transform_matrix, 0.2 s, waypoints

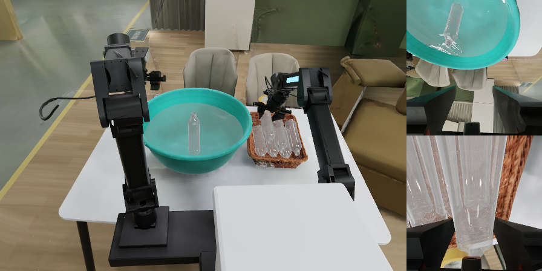R 577 -216 112, 32 16 -93, 13 97 22, 50. L 385 260 388, 68 -28 -68, 29 95 -10, 56. Camera -466 128 847, 78 -5 -62, -5 -100 1
right matrix: -0.937 0.134 0.323 0.577 0.195 0.967 0.164 -0.216 -0.291 0.217 -0.932 0.112; gripper: 0.050
left matrix: -0.676 0.294 0.676 0.385 0.130 0.950 -0.283 0.260 -0.725 -0.104 -0.681 0.388; gripper: 0.056

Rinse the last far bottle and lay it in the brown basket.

right matrix: -0.940 0.143 0.310 0.574 0.198 0.968 0.155 -0.213 -0.278 0.207 -0.938 0.096; gripper: 0.008
left matrix: -0.679 0.285 0.677 0.384 0.119 0.952 -0.282 0.260 -0.725 -0.111 -0.680 0.388
